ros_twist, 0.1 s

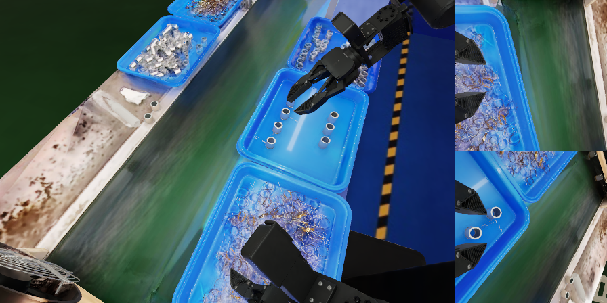R 268 -326 125, 54 46 -71, 64 -77 0, 39. L 270 85 129, 54 -19 -82, -34 -94 0, 39. Camera 282 142 596, 18 -49 -85, -94 -34 0

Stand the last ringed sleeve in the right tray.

right_twist: {linear: {x: -0.005, y: -0.008, z: 0.000}, angular: {x: 0.00, y: 0.00, z: 0.00}}
right_gripper: {position: 0.040}
left_twist: {linear: {x: 0.000, y: 0.000, z: 0.000}, angular: {x: 0.00, y: 0.00, z: 0.00}}
left_gripper: {position: 0.040}
